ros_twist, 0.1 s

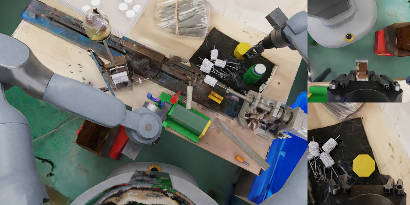R 631 -371 72, 20 19 -96, 67 -74 0, 77. L 246 22 91, 5 -2 -100, 46 89 0, 25. Camera 116 -6 1044, 27 2 -96, 7 -100 0

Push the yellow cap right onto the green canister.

right_twist: {linear: {x: 0.032, y: 0.034, z: -0.056}, angular: {x: 0.00, y: 0.00, z: 0.00}}
right_gripper: {position: 0.078}
left_twist: {linear: {x: 0.035, y: 0.118, z: 0.122}, angular: {x: -0.07, y: 0.17, z: 0.38}}
left_gripper: {position: 0.014}
